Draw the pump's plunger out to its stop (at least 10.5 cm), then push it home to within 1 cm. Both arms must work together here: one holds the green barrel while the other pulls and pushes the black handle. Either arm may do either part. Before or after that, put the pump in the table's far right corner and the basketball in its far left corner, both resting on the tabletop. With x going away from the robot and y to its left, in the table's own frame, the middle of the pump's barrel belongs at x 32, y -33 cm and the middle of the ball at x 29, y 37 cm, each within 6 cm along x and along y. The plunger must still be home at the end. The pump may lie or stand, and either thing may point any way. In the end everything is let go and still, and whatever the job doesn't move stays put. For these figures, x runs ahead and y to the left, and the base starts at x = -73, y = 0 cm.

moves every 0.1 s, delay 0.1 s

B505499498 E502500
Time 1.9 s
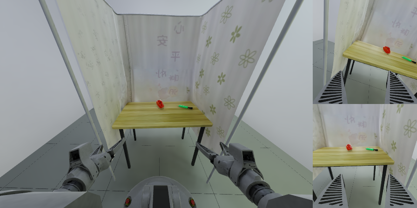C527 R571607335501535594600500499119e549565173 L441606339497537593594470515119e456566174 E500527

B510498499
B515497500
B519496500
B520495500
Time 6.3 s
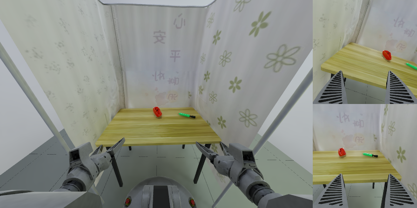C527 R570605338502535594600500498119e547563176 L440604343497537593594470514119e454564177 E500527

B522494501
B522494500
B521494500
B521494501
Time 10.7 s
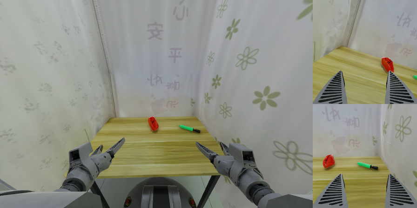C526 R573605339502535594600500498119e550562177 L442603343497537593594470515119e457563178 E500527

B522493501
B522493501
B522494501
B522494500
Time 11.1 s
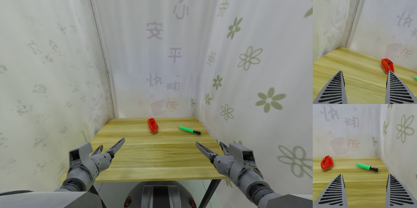C526 R566606336502535594600500498119e543564174 L435605341497537593594470514119e450565176 E500527

B521494500
B521494501
B521494501
B521494501
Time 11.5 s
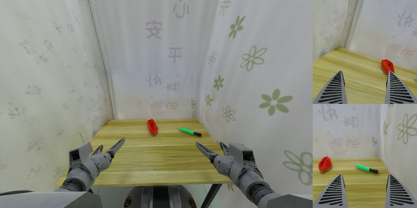C527 R571607337501535594600500499119e549565175 L441606341497537593594470515119e456566176 E500527

B521494500
B521494500
B521494501
B522493501
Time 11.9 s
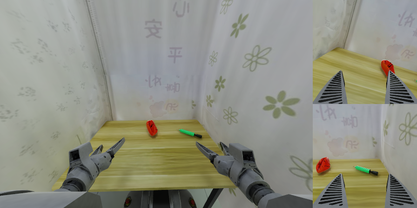C527 R571609336501535594600500499119e549566173 L441607340497537593594470515119e456568174 E500527

B522493501
B522493500
B522494500
B521494501
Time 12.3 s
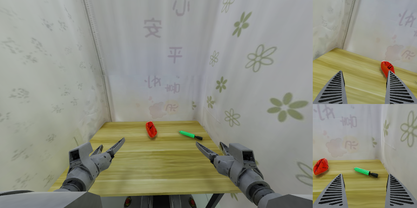C527 R573611335502535594600500498119e551568173 L443610340497537593594470515119e458570174 E500527

B521494501
B521494501
B521494500
B521494500
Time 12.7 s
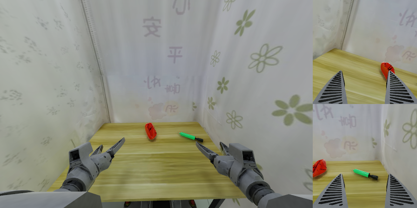C527 R571608338500535594600500500119e552565175 L441606340496537593594470516119e459566175 E500527

B521494501
B517495501
B512496500
B507497500
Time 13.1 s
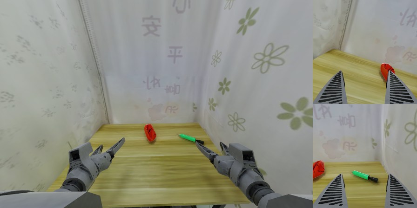C526 R570604338502535594600500498119e548561175 L440603342497537593594470515119e455563176 E500527

hold
hold
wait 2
L503502504500504502500
L507504508499508504500
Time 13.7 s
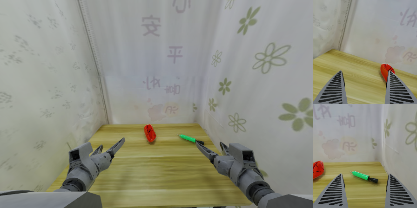C526 R570604337502535594600500498119e548561175 L440603342498537593595472513119e451565177 E500527

L514506515499514505500e453523513
L518507520499518507500e440528521
L521508524499522509500
L523506525499524509500
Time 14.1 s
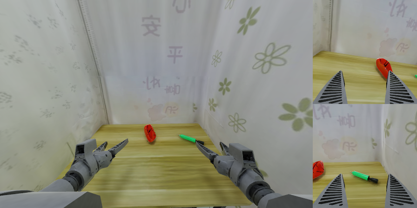C526 R570604337502535594600500498119e548561175 L445606347513540591598480495119e437572183 E500527

L520504525499525509500
L519503525499525509500
L517503524499524510500
L516502523499524510500
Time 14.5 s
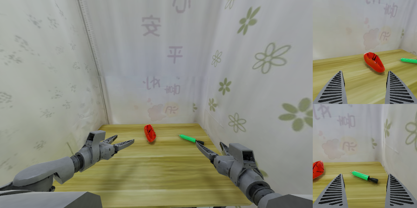C526 R570604337502535594600500498119e548561175 L454609355538545581592491462119e413579202 E500527

L514501523499524510500
L512501523499524511500
L513499522500524511500
L510498522500524511500
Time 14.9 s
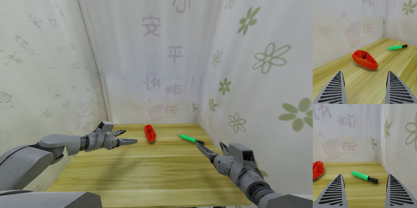C526 R570604337502535594600500498119e548561175 L461612361556553563575501433119e393574227 E500527

L507497523501523512500
L505495525502523513500
L505494525502523513500
L501490527504522512500
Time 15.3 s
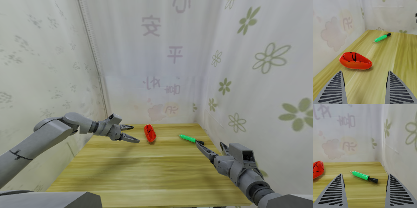C526 R570604337502535594600500498119e548561175 L468615366566563540546508412119e382561252 E500527

L500486528505520512500
L501485528506520511500e504469555
L503483529507521511500e509474554
L501481531508521511500
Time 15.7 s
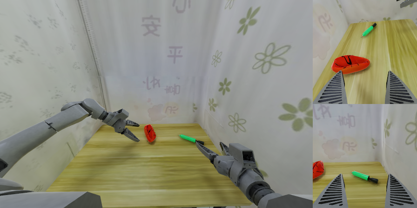C526 R570604337502535594600500498119e548561175 L471617371565573520515514402119e383549276 E500527

L507480528508520509500
L510484523507518508500
L506485522508517508500
L504482523509518508500
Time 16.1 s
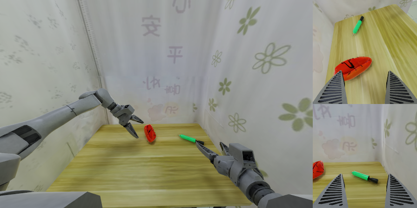C526 R570604337502535594600500498119e548561175 L473616378557582507481521404119e391540296 E500527

L506483523510520508500
L508481525511521508500
L509483523512522508500
L509485522513522508500
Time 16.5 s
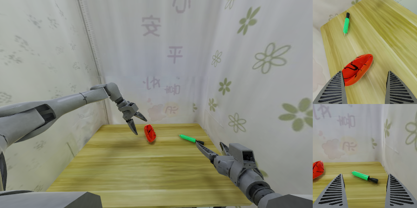C526 R570604337502535594600500498119e548561175 L475614384548588501452528417119e399527309 E500527

L508491518513523507500
L509494515513523507500
L508499511512521505500e519486514
L507502507510519503500e517486511
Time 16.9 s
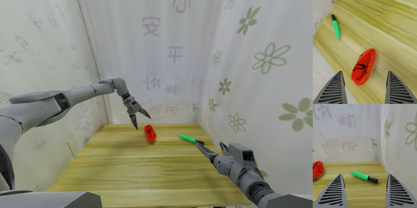C526 R570604337502535594600500498119e548561175 L477614388541591503429534438119e407522315 E500527

L504498508508514501500
L504499505506510500500
L501501502503505500500
Le502494501
